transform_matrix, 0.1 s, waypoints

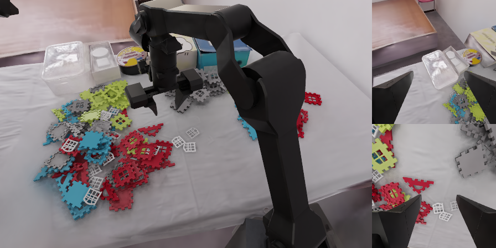R 299 -48 71, -3 2 -100, 56 -83 -3, 57. L 353 345 278, 76 2 -65, 1 -100 -1, 86. Camera -97 -156 501, 63 9 -77, 15 -99 1
right matrix: 0.829 0.558 -0.028 0.299 0.559 -0.829 0.018 -0.048 -0.013 -0.030 -0.999 0.071; gripper: 0.057
left matrix: 0.651 0.013 0.759 0.353 -0.003 -1.000 0.019 0.345 0.759 -0.015 -0.651 0.278; gripper: 0.086

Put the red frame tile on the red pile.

right matrix: 0.155 0.988 -0.011 0.216 0.986 -0.156 -0.059 -0.023 -0.060 -0.002 -0.998 0.069; gripper: 0.058
left matrix: 0.649 0.012 0.761 0.353 -0.003 -1.000 0.018 0.345 0.761 -0.014 -0.649 0.279
